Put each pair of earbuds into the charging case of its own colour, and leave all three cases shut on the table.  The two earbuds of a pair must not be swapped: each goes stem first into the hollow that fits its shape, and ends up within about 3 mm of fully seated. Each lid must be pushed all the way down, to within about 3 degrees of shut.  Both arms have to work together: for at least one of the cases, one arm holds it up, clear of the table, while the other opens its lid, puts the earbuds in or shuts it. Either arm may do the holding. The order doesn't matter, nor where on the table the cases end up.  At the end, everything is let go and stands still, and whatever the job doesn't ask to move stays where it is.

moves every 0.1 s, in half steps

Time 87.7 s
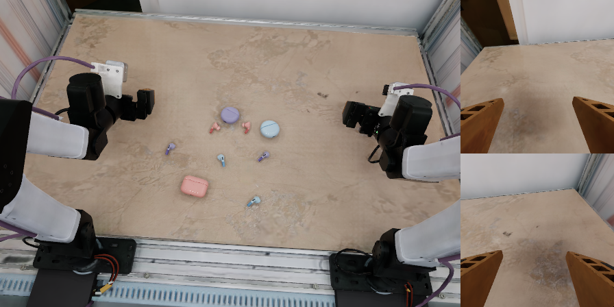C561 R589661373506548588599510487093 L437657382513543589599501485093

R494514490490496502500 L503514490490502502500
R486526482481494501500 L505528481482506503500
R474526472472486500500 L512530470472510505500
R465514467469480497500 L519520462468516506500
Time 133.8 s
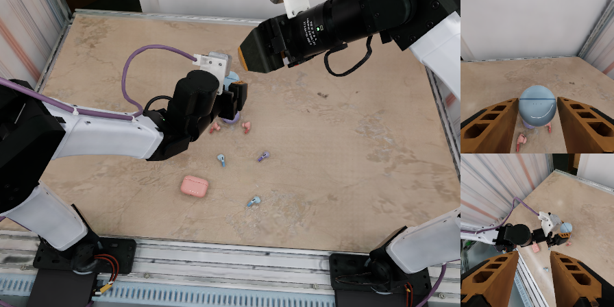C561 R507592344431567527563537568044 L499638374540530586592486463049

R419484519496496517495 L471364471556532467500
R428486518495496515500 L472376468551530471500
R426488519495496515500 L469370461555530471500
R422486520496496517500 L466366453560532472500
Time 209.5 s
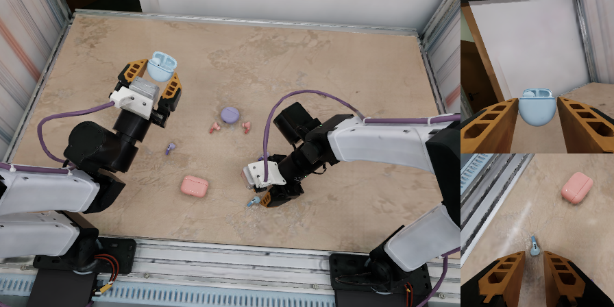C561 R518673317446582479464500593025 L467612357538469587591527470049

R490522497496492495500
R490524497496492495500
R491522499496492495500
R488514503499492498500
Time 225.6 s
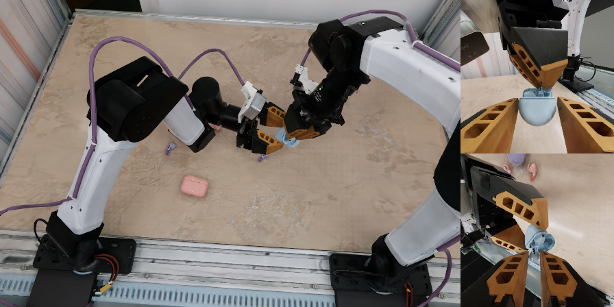C561 R534645340459590483590542509015 L532649344593495462462497407049

R495502509
R492502507
R492502507
R492502507
R493502509
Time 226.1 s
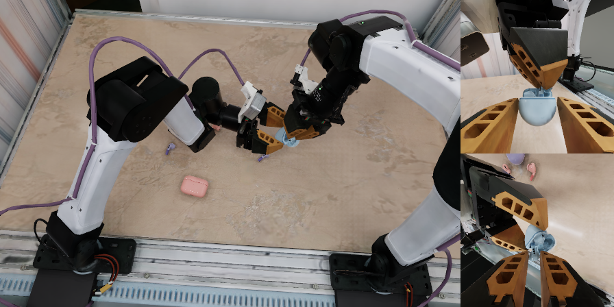C561 R534645340460590483590542508015 L533648344593495462462497407049

R493502509
R492502507
R493502509
R493502509
R493502509
R493502509
R493502509
R493502509
R492502507
R492502507
R493502509
R497500508
R501496508503502503500
R502494506505502502500
R504492505505504502500
R506492504505504502500
R506490504506504504500
R508490503506504504500
R508490503506504504500
R508490503506504504500
R508490503506504504500
R506490504506504504500
R506490504506504504500
R506490504506504504500
R506490504506504504500
R506490504506504504500
R508490503506504504500
R506490504506504504500
R506490504506504504500
R506490504506504504500
R506490504506504504500
R506490504506504504500
R505490502506504504500
R504490500506504504500
R504488499506504504500
R504488499506504504500
R504488499506502504500
R503488497506502504500
R501488497506502504500
R501488497506502504500
R501488497506502504500
R501488497506502504500
R501488497506502504500
R501488497506502504500
R501488497506502504500
R501488497506502504500
R501488497506502504500
R501488497506502504500
R501488497506502504500
R501490497506502504500
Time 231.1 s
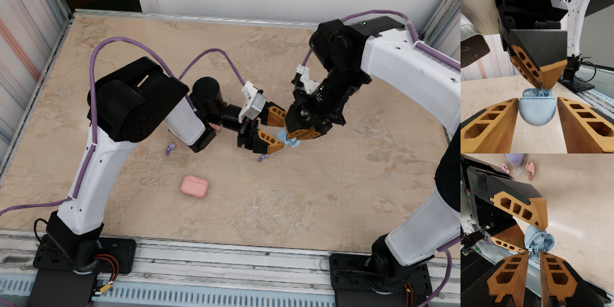C561 R534645339460590484590542508014 L533648344592495462462499407049

R500492500506502504500 L499504503
R499494503 L497506503
R498496501 L495506504
L495508504
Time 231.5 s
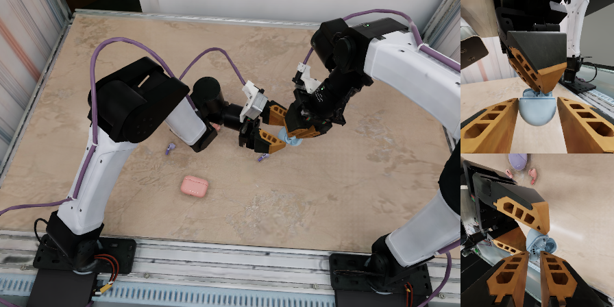C561 R534644340458590487590543509014 L534647344592494462462501407049

R502496495 L493512503494500507500
R503496492 L492514501494500507500
R503496492 L492514501494500507500
R503496492 L494514500494502507500
R503496492 L494514500494502507500
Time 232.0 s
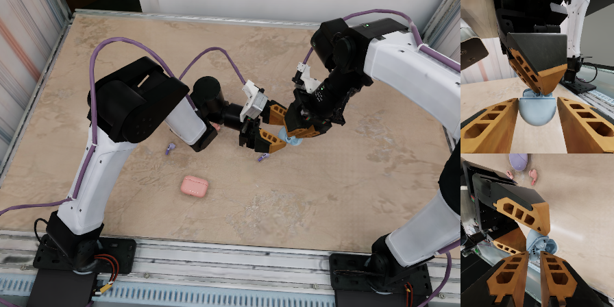C561 R534644340458590487590543509014 L534646344593494463462501407049

R503496492 L494514500494500507500
R501496493 L494514500496502506500
R502496495 L495514498495502504500
R500496496 L497514497
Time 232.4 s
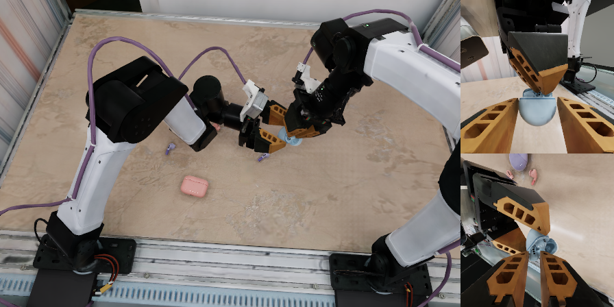C561 R534644340458590487590543509014 L534647344593495462462499407049

R502496495 L497512499
R500496496498498501514 L497512499
R500496496498500501506 L497512499
L498510501
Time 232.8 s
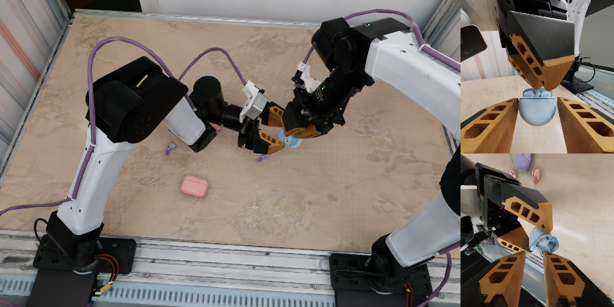C561 R533643340456589487589545509022 L533647344592495462462498408049

R506504498 L499506503
R506506500 L500506504
R506506500 L501506504
R506506500 L501504502
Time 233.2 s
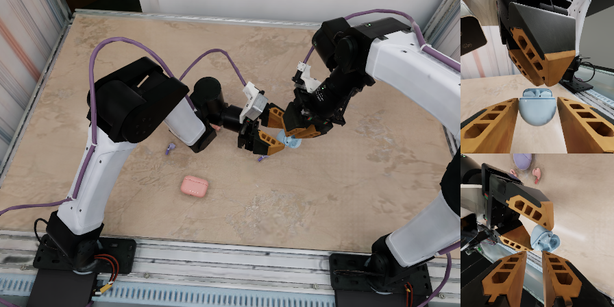C561 R533643340456589487589545509021 L533649343592496462462496408049

R504506500
R505506502 L501494502
R505500502503500497500 L499492503
R507496501 L501494502
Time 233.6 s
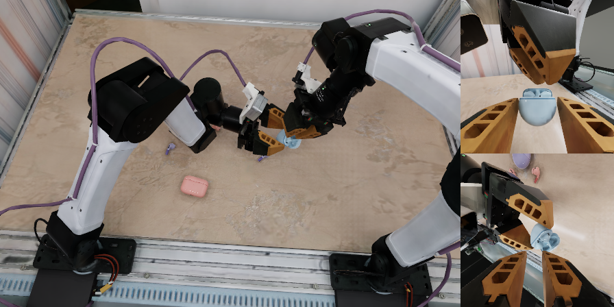C561 R533643339456589486589545509021 L533649344592495462462496408049

R513482499508504499500 L501494504504498499500
R517468495513506501500 L502496506
R527442498520512507500 L507488512501492497500
R536428499525516509500 L513482521500486496500
